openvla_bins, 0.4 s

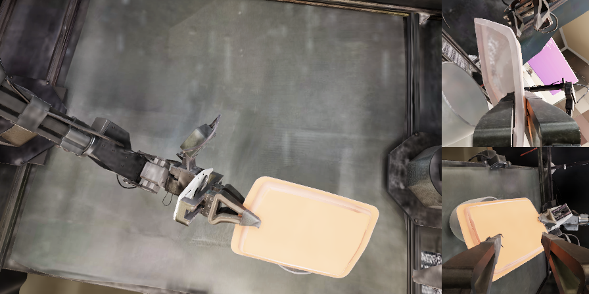R 262 168 404, -86 22 47, -52 -38 -77, 39. L 54 113 497, 92 32 -24, -31 19 -93, 6. Camera 698, 0 -24 -97

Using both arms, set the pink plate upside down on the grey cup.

128 128 128 128 128 128 158 128 131 135 85 119 137 1
